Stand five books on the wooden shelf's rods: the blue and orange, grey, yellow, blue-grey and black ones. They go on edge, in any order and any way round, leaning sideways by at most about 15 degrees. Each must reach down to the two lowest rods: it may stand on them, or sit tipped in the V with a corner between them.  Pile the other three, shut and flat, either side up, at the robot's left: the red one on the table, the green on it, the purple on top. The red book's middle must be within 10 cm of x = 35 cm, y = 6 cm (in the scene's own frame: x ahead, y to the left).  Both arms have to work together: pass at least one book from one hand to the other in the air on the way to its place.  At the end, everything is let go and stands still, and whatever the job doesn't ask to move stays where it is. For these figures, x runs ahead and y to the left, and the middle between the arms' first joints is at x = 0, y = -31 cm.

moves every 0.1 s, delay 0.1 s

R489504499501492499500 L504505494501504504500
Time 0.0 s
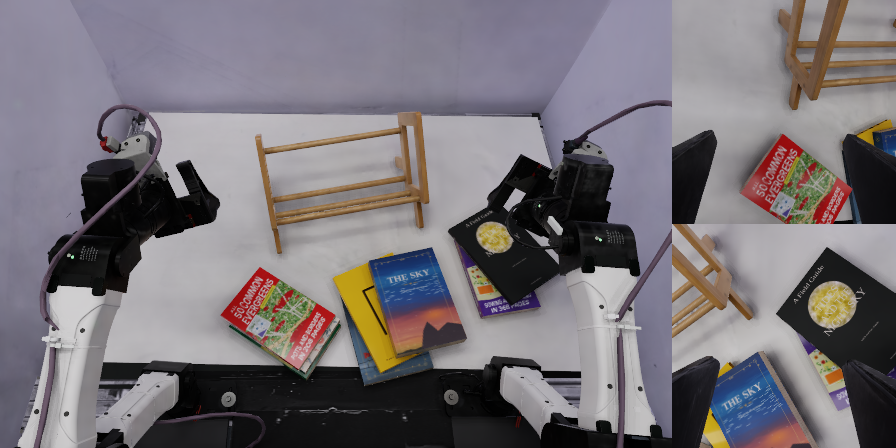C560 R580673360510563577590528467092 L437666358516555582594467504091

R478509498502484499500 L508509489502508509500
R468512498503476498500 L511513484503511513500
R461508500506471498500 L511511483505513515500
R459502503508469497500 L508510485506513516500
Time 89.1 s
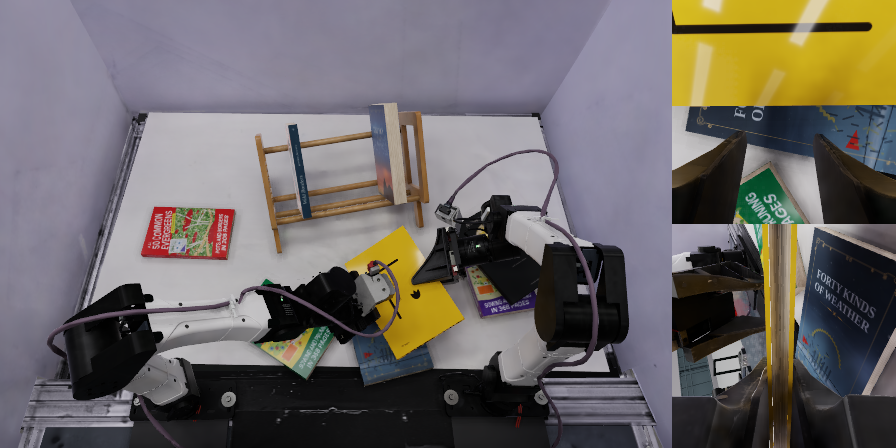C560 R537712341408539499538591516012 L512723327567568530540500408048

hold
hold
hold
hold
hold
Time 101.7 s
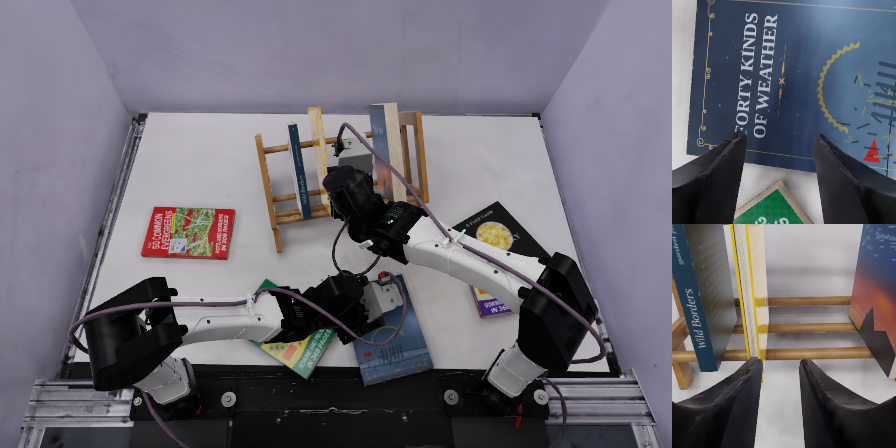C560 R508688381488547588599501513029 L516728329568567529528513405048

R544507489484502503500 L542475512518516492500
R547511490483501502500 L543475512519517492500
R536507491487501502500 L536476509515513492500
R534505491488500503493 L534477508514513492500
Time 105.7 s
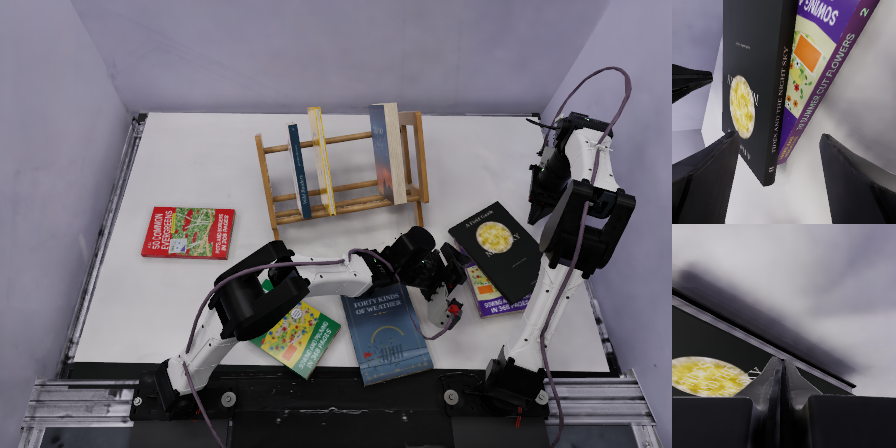C560 R613729384499600497595500469000 L568724348589545497457583464057

R508505492495500502500 L509492502506507497500
R508502493495500502500 L509491502505506497500
R507501494496500502500 L510490501505506497500
R507502494496500502500 L510491501504505497500
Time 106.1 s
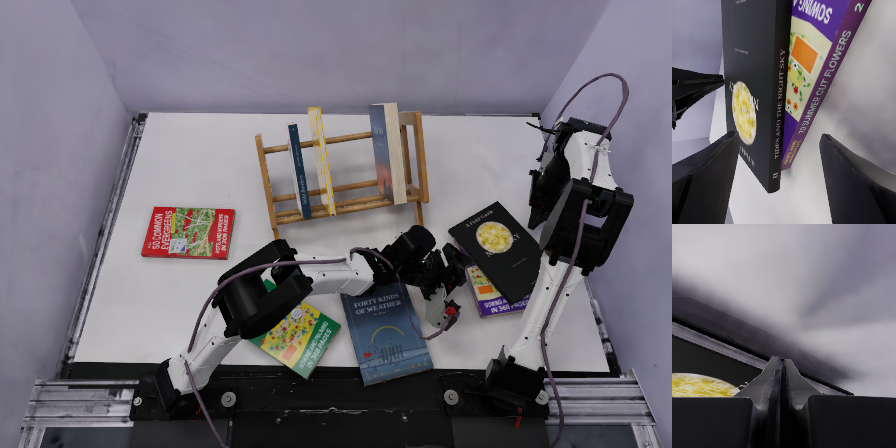C560 R615732384499600494595499468000 L568725349589544495456584469057

R506503492495500502500 L509491500504505497500
R505500492496500502500 L508491501503504498500
R504498493497500502500 L507491500503504498500
R502495493498500502500 L507489501502503498500
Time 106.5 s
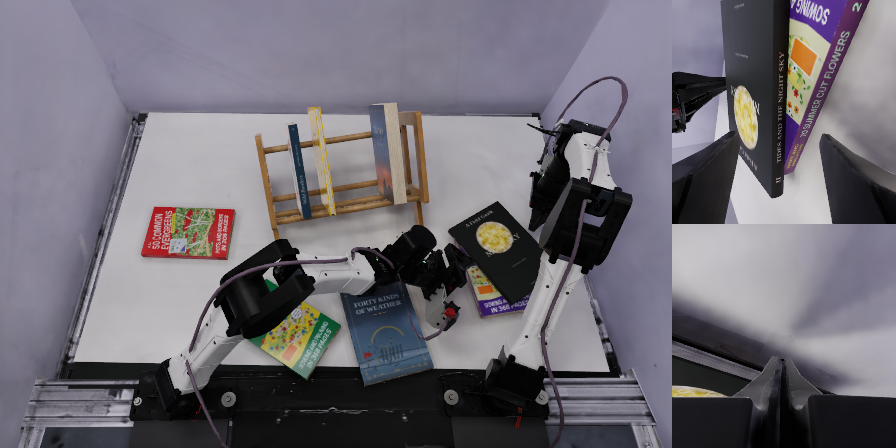C560 R616734383498600492594499467000 L569725349589545494456585472057

R502494494 L506489501502503497500
R502494494 L506490501501502497500
R502494494 L506491501501502498500
R502494495 L504494500
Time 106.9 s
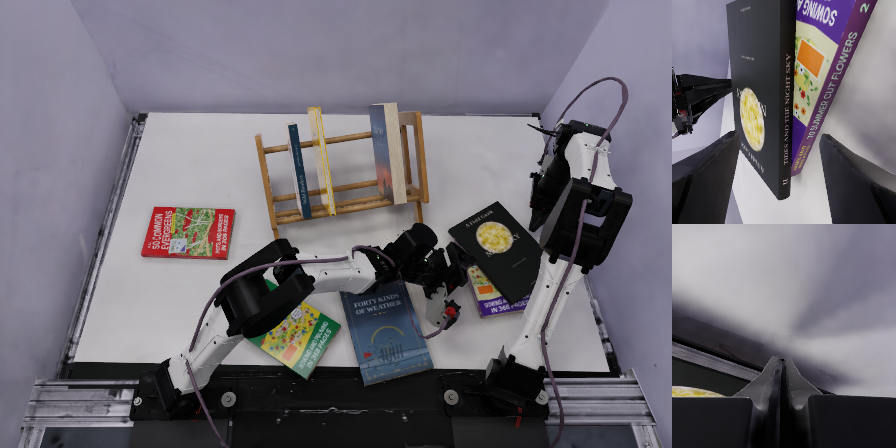C560 R616734382498600491594499467000 L570723349590543493457586474057

R501495497 L502497499
R499498498
R498499499 L499503499
L499502499
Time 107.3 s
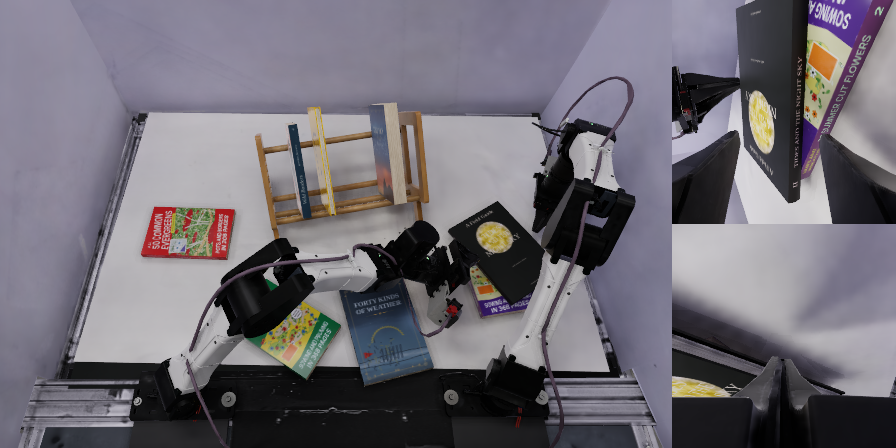C560 R617733381497599490594499467000 L571722349590542492457587474057

L499502499
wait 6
R500501498 L500513501
R501502496 L500524503
R499502495 L503528504
R497500495 L506527506
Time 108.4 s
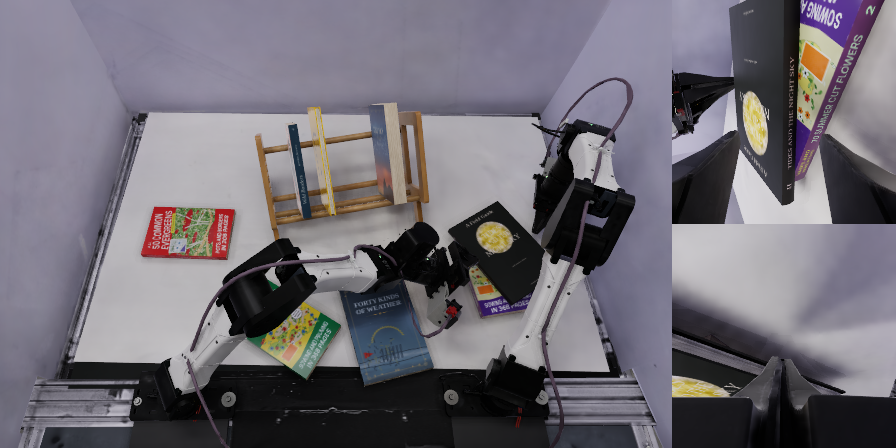C560 R616734380496599487595499467000 L571727349589544491455585474057

R496497497 L507515506
R495494499503500499500 L509501507502500496500
R491491498504500498500 L507498507501500497500
R487488496505501498500 L506499507
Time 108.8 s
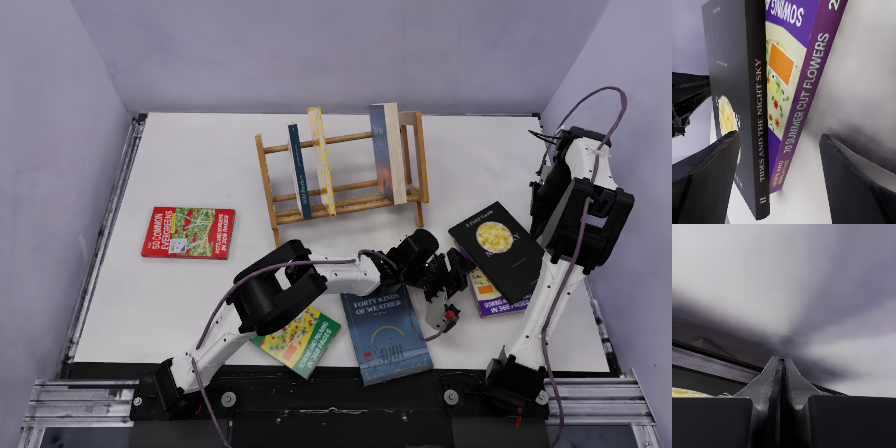C560 R615736377495599485595499467000 L572732350589544491455586474057

R479487492505501498500 L505499506
R471487489504500499500 L504499505
R466489488503501499500 L503499505
R465490488503501500500 L503500505
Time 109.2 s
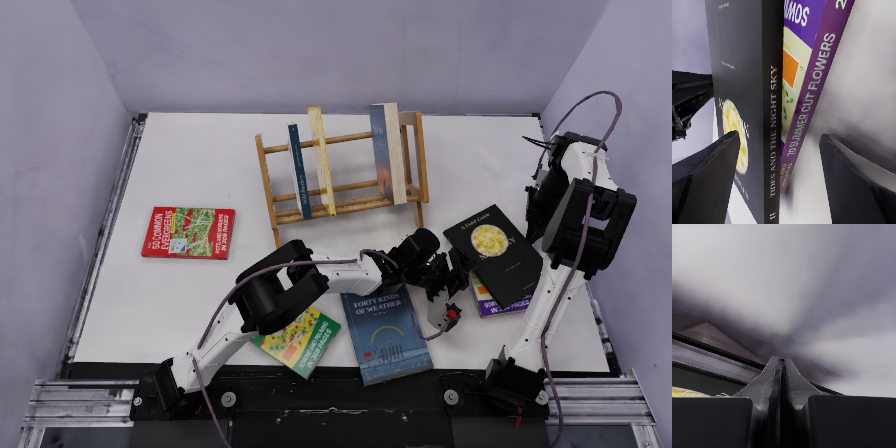C560 R609735373496599486595499469000 L573732350590544491456586475057

R465492487503502500500 L503500505
R466493487504503500500 L502500504
R475493492504503500500 L501500503
R483493498504503500500
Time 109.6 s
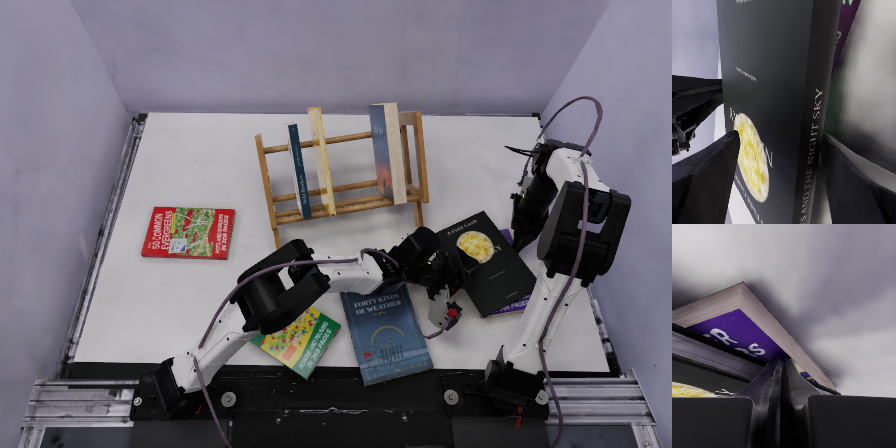C560 R601735367497599485595498470000 L573732351590543491456586475057

R492494505504503500500 L502488502501499499500
R494496504504503500500 L503476503501499498500
R495497504504502500500 L505467504
R496498505503502500500 L507457505502499497500
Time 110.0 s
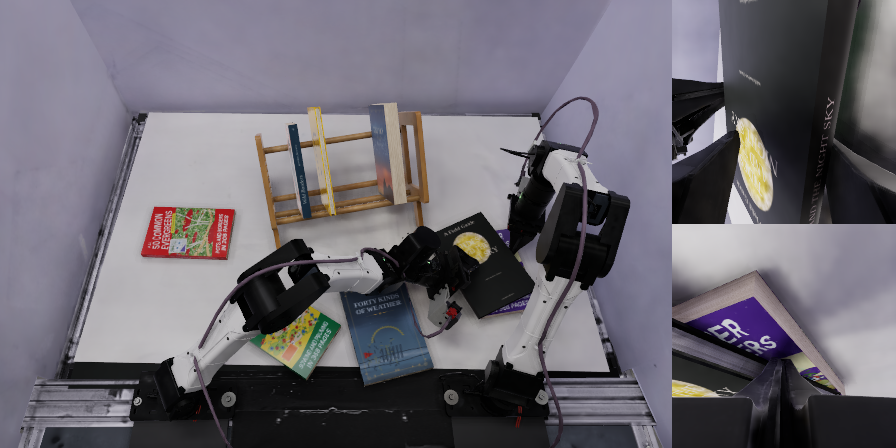C560 R600735368497599487595498469000 L573732351589544490455586474058

R497498505503502500500 L509449506502499496489
R498498505503502500500 L511441507503499495489
R499498505503501500500 L513436509504499493483
R498497503 L516432510505499491490
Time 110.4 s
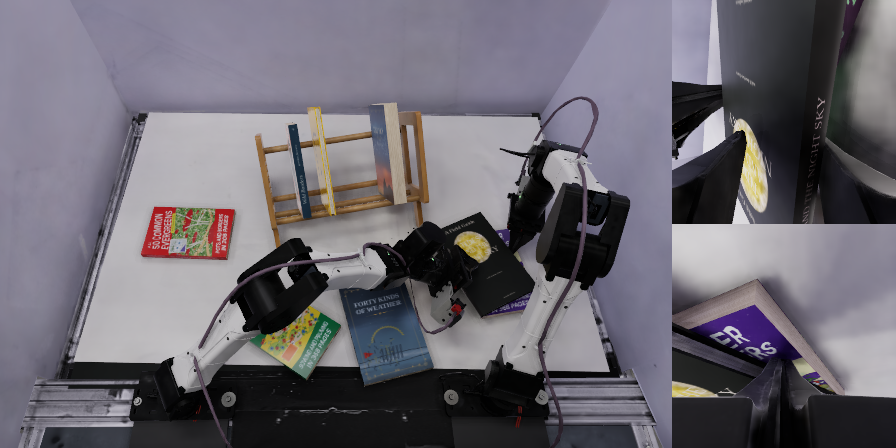C560 R601735369498599488595498468000 L574730351587549489450582471046

R497496501 L516438510506499490488
R495495500500502502500 L514447510506499490494
R494495499 L511458509506499491493
R494494499 L510467508505499492500
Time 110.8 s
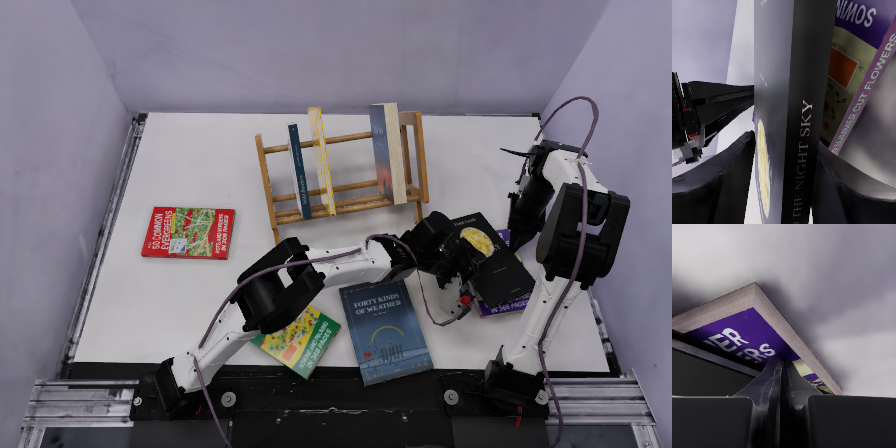C560 R601735369499599489595498469000 L577723353588546490453584473035

R494494498 L508471507505499493500
R494494498 L507473507505499493500
R494494498 L506476506504499494500
R494494498 L505477506504499494500
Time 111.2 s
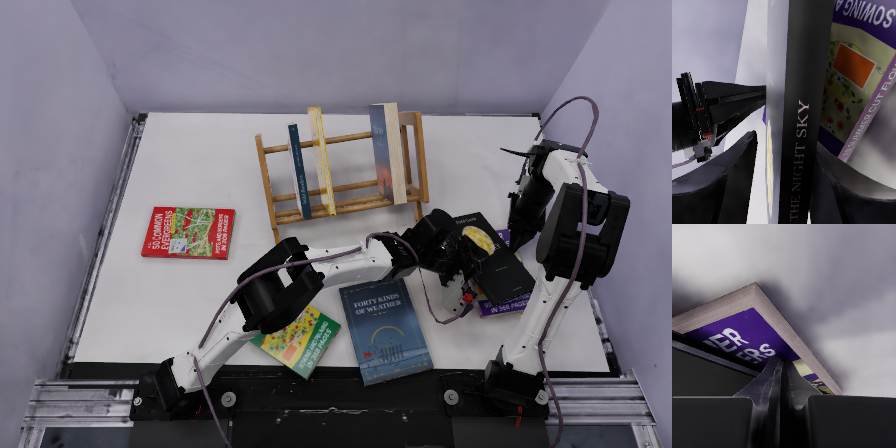C560 R601735369499599489595498469000 L578721353589545490454585473033

R494494498 L505477505504499494467
R494494499 L505477505504499494467
R494494498 L505478505504499494479
R494495498 L502485504502499497485
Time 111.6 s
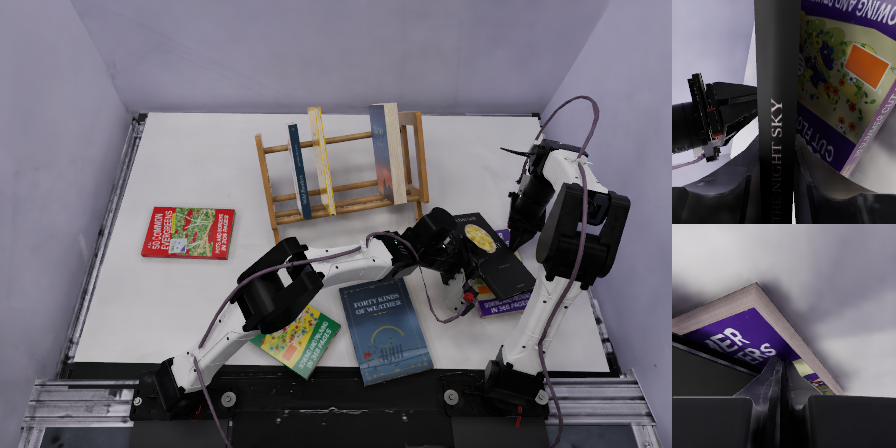C560 R601735370498599489595498468000 L579720354590543490456586475016

R494495497 L502485503502499497485
R495495497 L502486503502499497485
R501475501 L496471500501499498490
R508456506500500501500 L490456497500499500490
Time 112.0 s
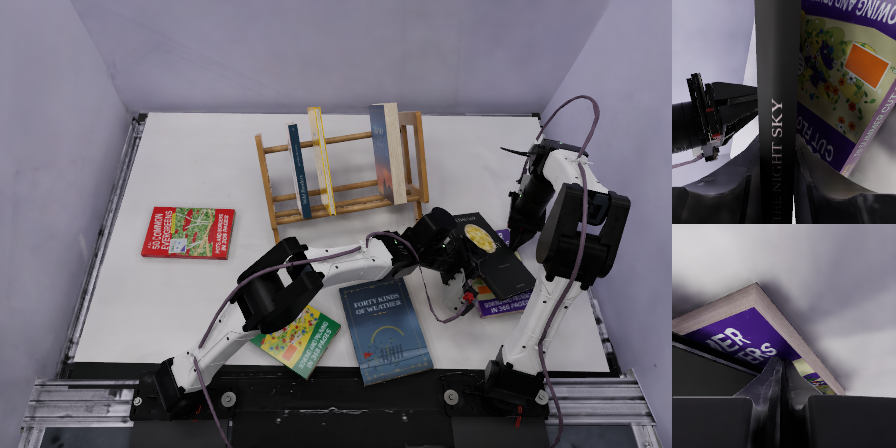C560 R601734370498599489594498467000 L579719354590543490456586475016

R508459505 L491457496
R511477502 L493459496
R510498496499498497500 L498464496502501497490
R512506498499498496500 L500473495502502497490
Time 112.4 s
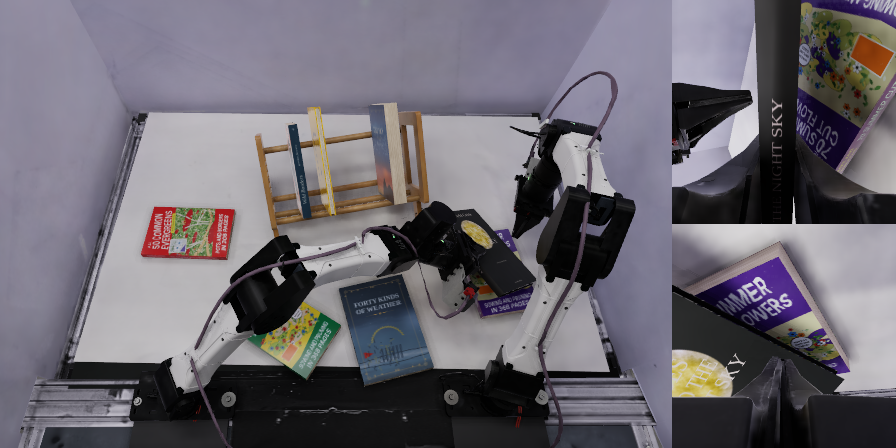C560 R599721371493599489594503466000 L576714354589545492455585472016

R514508503501498495500 L500478495502502497490
R515508505502498494500 L501478495502502497490
R515508505502498494500 L502478496502502496490
R513508505502498495500 L502484496502502497490
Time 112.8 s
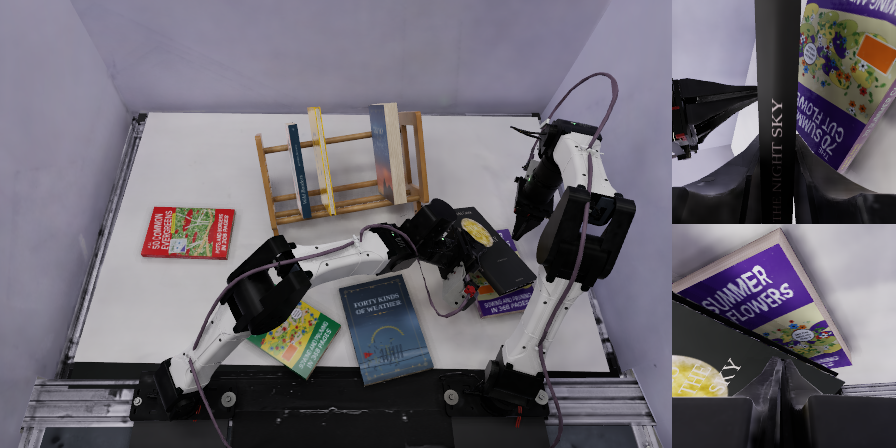C560 R599721370493599488594503466000 L576711354589544492455585473016

R510507505502498496500 L502493497
R506505504501498497500 L502501497
R503504502 L502506497
R500502501 L502506497
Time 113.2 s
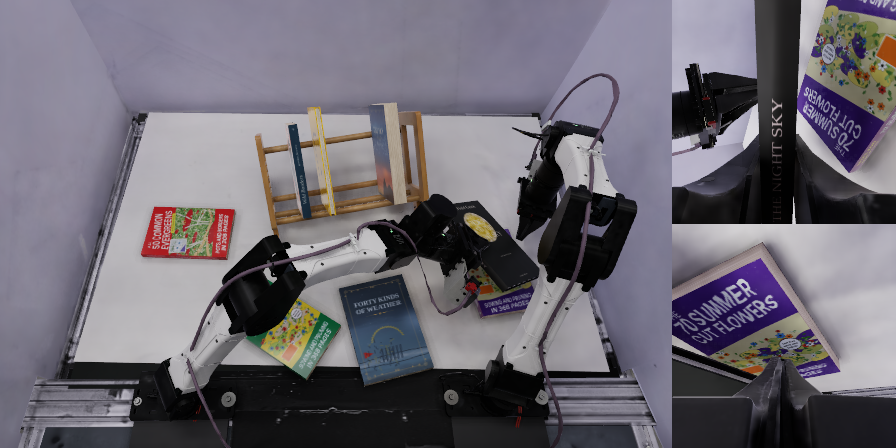C560 R602723371497599490595500467000 L576707354590543493457586474016

R499502500 L502506497
R498502499 L502505498
R498501499 L501506499
R498501499 L501506500
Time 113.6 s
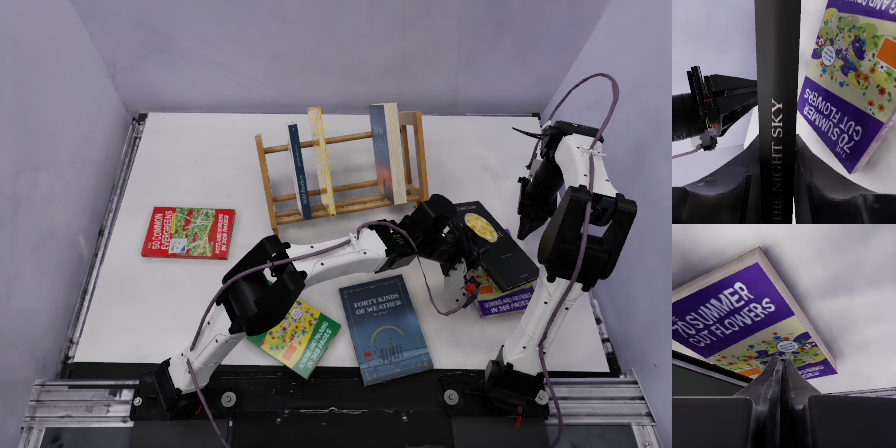C560 R602723371497599490595499468000 L576707354590543492457586474016

R499502499 L501506500
L501505500
L501505500
L501505501
L501505501
L500505501
L500506501
L500506501
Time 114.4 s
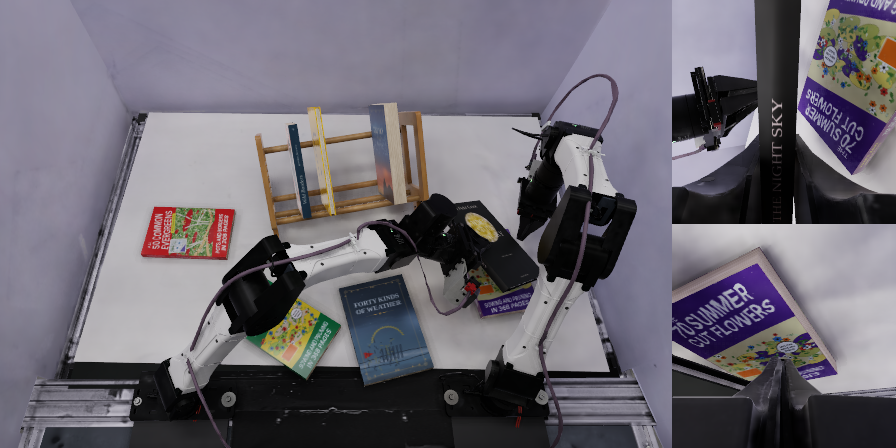C560 R602723371497599489595499468000 L576707354590542492457587475016

L500506500
L500505500
hold
hold
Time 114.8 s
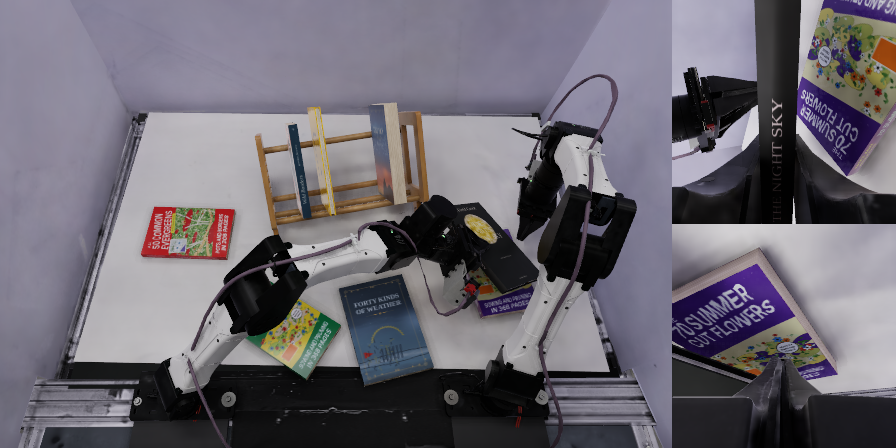C560 R602723371497599489595499468000 L576709354590543492456586474016

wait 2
L485480497499495494490
L470461493498490489490
L456444491496485484490
L465437495498486485490
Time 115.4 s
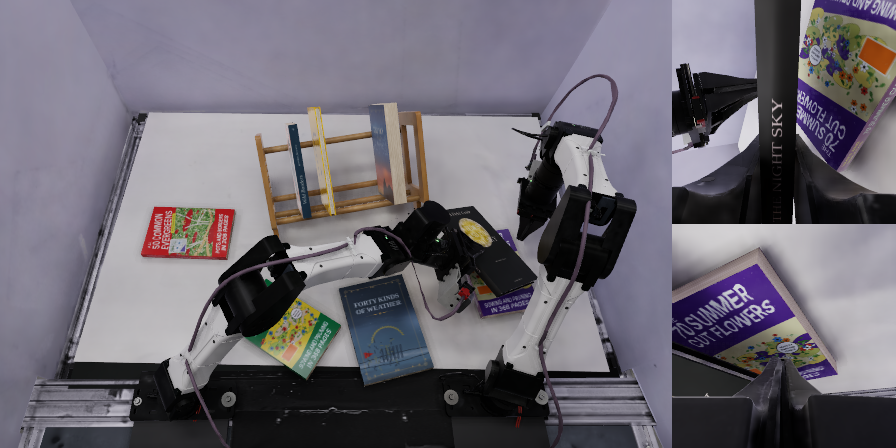C560 R602723371497599489595499468000 L569712351590543494457585469016

L470414501500484478490
L483428505501487481490
L472441503497484482490
L466448502493482483490
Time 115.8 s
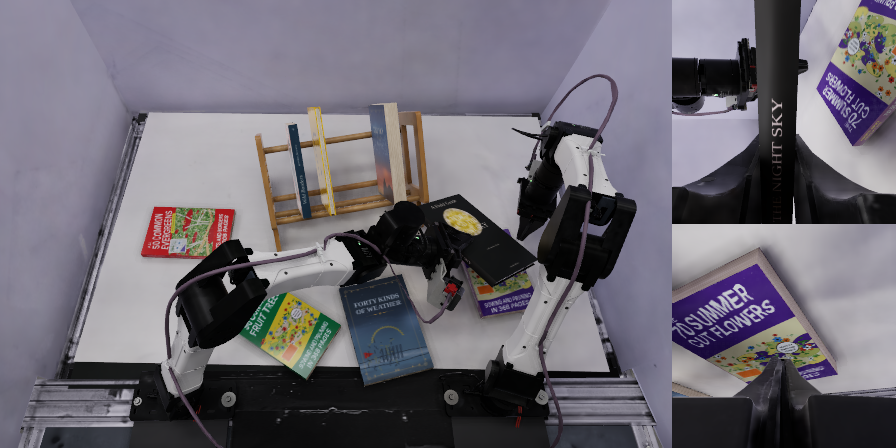C560 R602723371497599489595499468000 L564693351596528503475591467016

L460451502490478482490
L460445503489477479490
L463438506489475476490
L464440508489475476490
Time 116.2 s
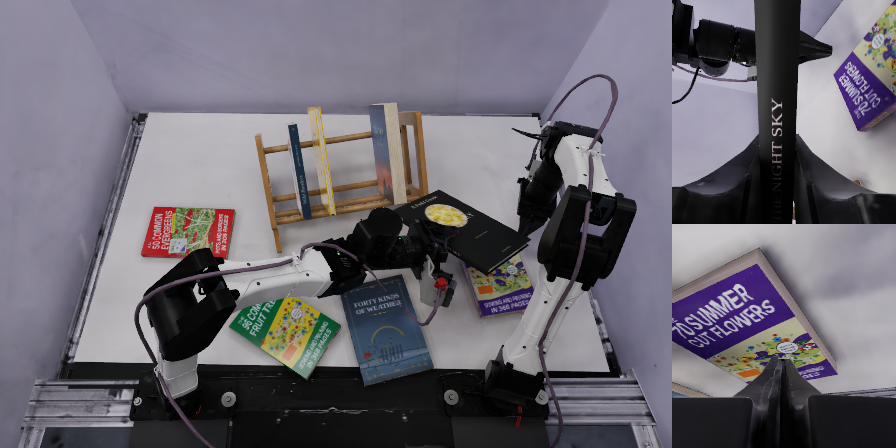C560 R602723371497599489595499468000 L554682350597515518494589455016

L464448511488474477490
L464455513487474478490
L464463515486473478490
L465467515485473479490
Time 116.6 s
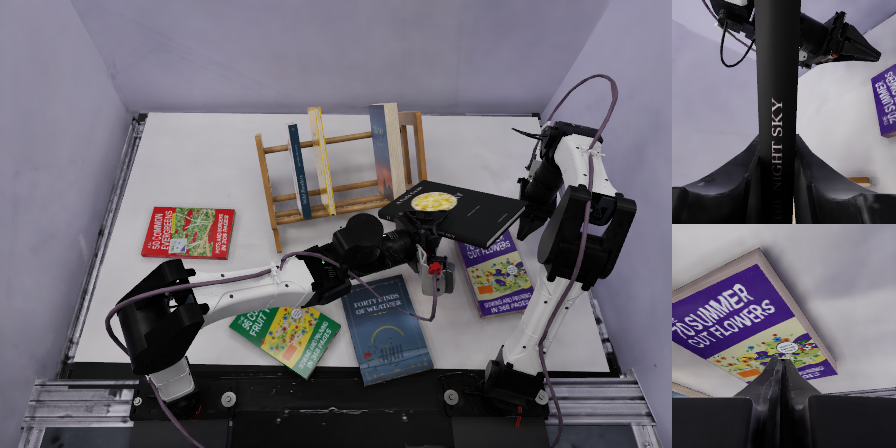C560 R602723371497599489595499468000 L547669352593500536520583448016

L465470516485472479490
L465471516485472479490
L464473517485472479490
L464473518486472478490
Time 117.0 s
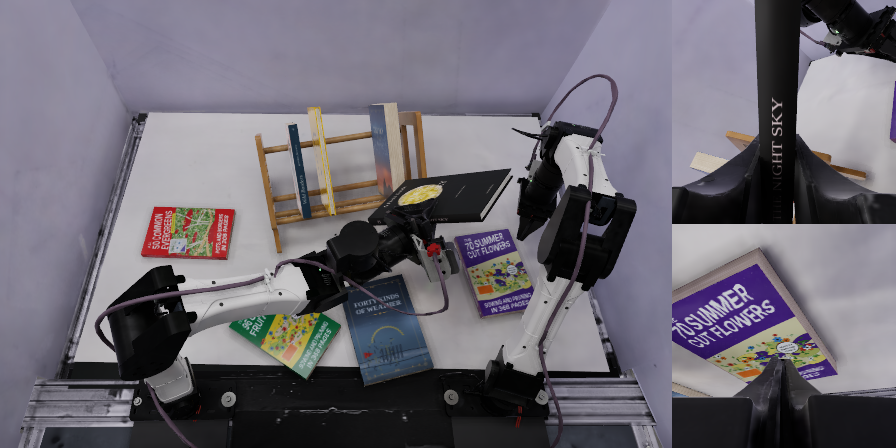C560 R602723371497599489595499468000 L542664355583494556542572445016

L465473518486471478490
L466470518487471477490
L468469517488471476490
L469470518488471477490
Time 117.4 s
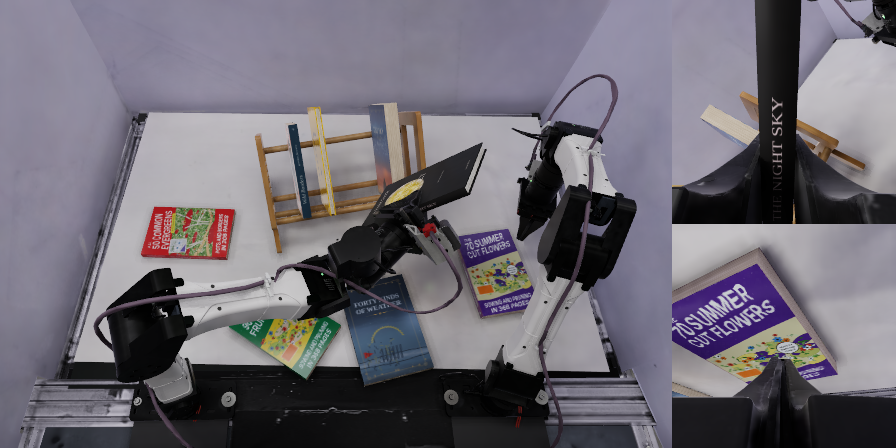C560 R602723371497599489595499468000 L536660359567490574564559450016

L471479519488471478490
L473488519487471480490
L477500518487473483490
L481509516487475486490
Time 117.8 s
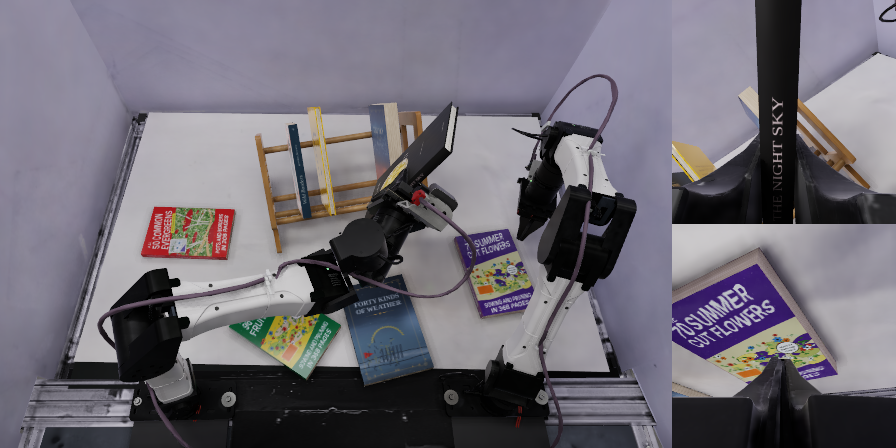C560 R602723371497599489595499468000 L530651364544485589585538465016

L483513514487476488490
L484514512488477489490
L484513511489478490490
L484514510490479491490
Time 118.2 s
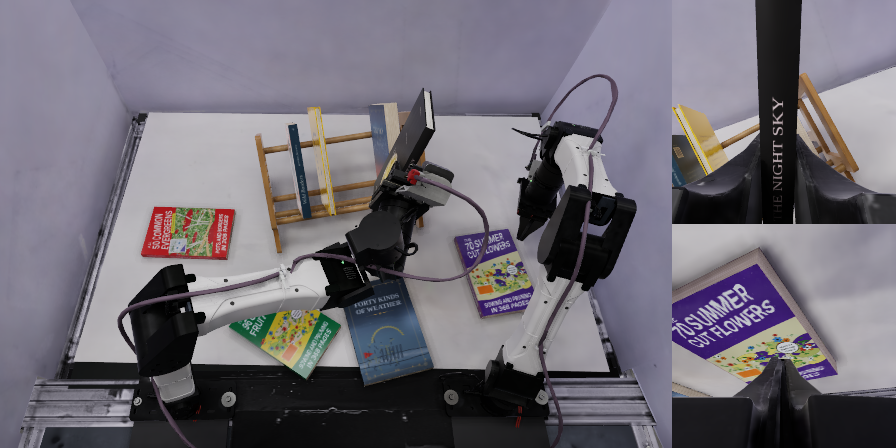C560 R602723371497599489595499468000 L527651368524488596595524479016

L486515509490480492490
L487516508491481493490
L488517507491481494490
L488518507492482494490
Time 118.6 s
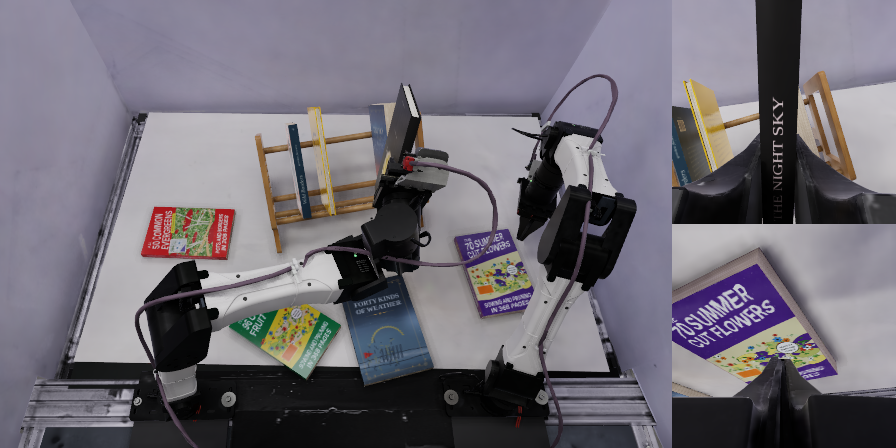C560 R602723371497599489595499468000 L525652370508492599599511493016

L489519506492482495490
L489520506493483495490
L489520505493483496490
L489520505493483497490
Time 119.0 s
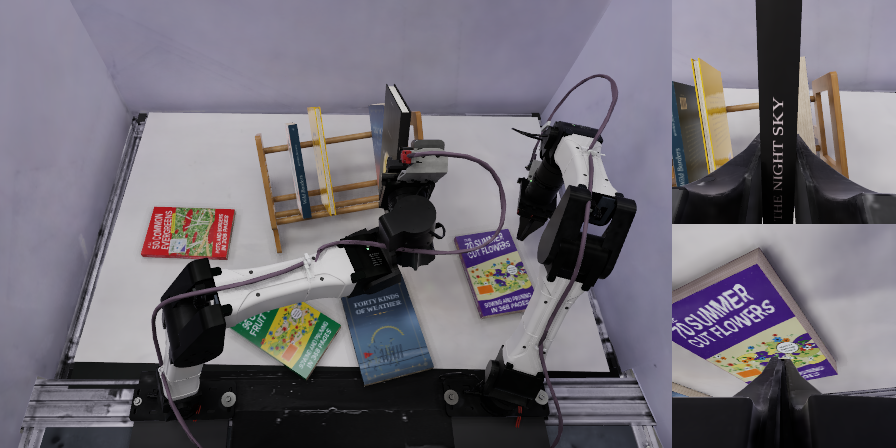C560 R602723371497599489595499468000 L525653372494496600600501506016

L487526513494486499490
L485532521495488502490
L482540530495491504490
L481545536496493506490
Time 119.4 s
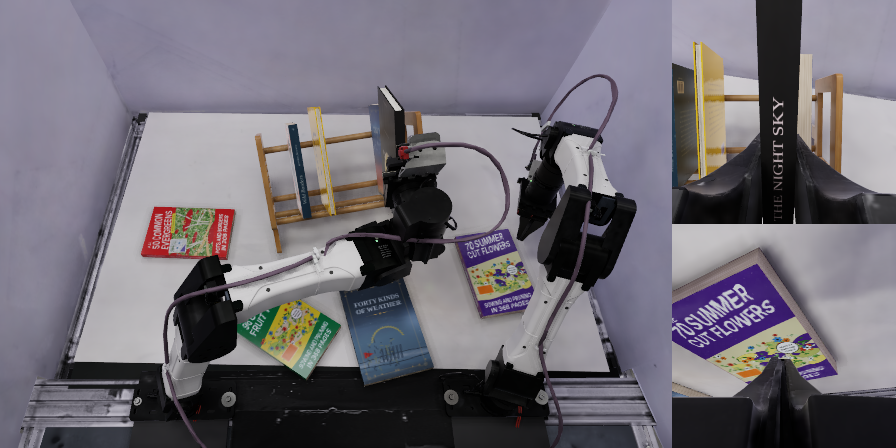C560 R602723371497599489595499468000 L524656376486499599599495514016

L483546535496495506490
L488544530496497506490
L492540524496499506490
L495532515497499505490
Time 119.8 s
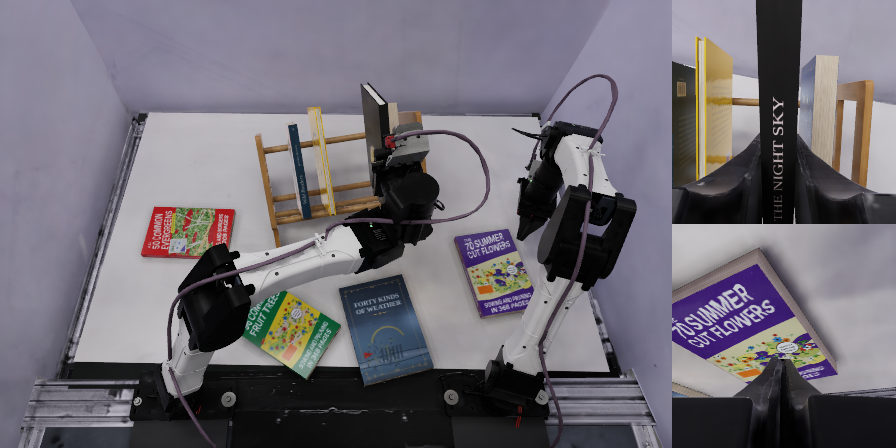C560 R602723371497599489595499468000 L520664386482499598598496518016

L494530512497499505490
L493527511497498504490
L492528512497498505490
L491529512496498506490
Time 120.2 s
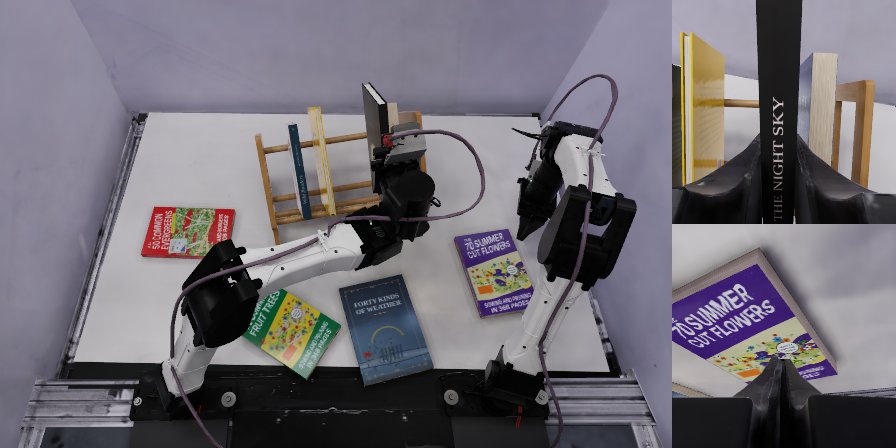C560 R602723371497599489595499468000 L521666389483499599598494517016

L491529511496498506490
L491529510495498507490
L492528509496498506490
L492528509496498506490
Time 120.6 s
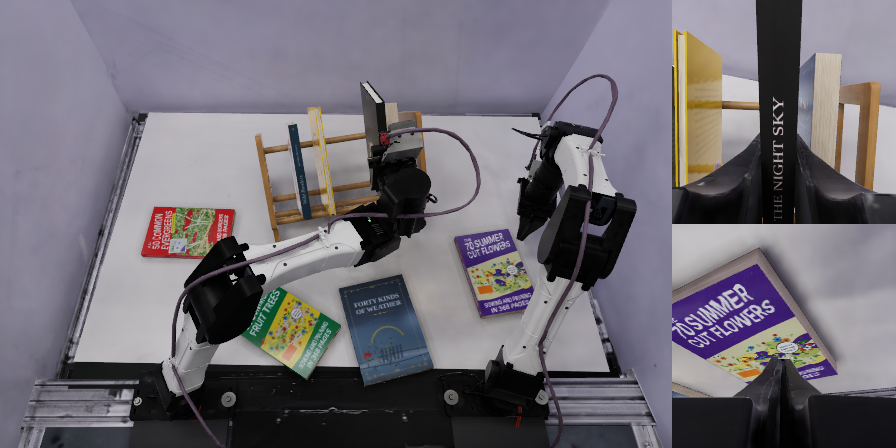C560 R602723371497599489595499468000 L520668392483499599598494516016

L492527507496498506490
L492525504495498507490
L492523503495498507490
L492522502495498507490
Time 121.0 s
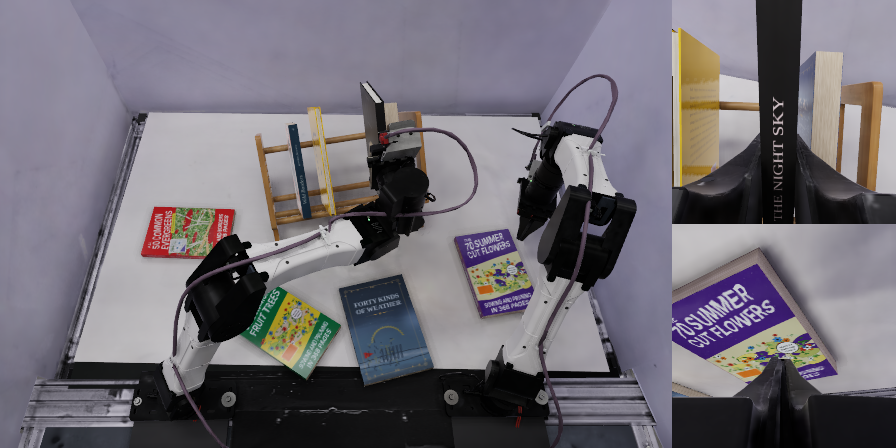C560 R602723371497599489595499468000 L520669393484498599599494516016

L491522502495497507490
L491522502495497507490
L491521502496497506490
L493517501496497505490
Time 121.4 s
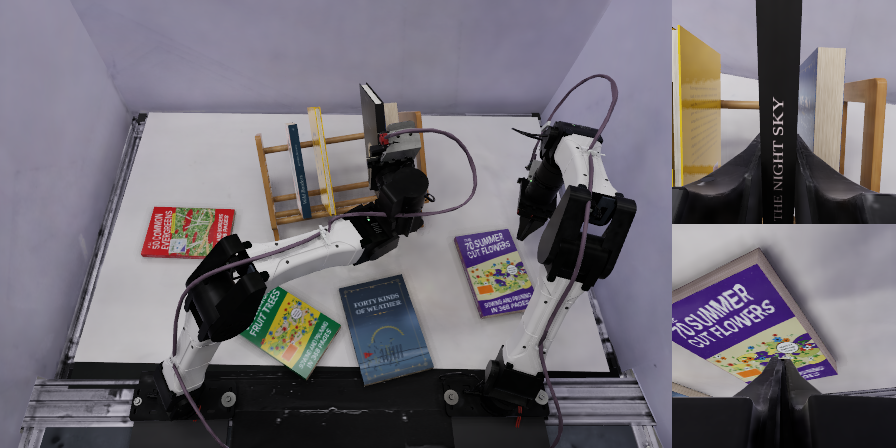C560 R602723371497599489595499468000 L519672394483500599599497517016

L495511500498498503490
L498504499
L499498498
L499496499
